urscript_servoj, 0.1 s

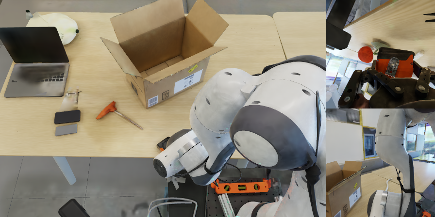R joints 35 27 14 -147 -79 113 156, 341 122 66, 54 -67 -51, 64 72 -27, 83. Camera -5 343 972, 46 0 -89, 1 -100 1
servoj([0.6134, 0.4761, 0.2520, -2.5696, -1.3812, 1.9646, 2.7209])
rq_move(15)

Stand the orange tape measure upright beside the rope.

servoj([0.6392, 0.5173, 0.2435, -2.5459, -1.4311, 1.9247, 2.7731])
rq_move(130)
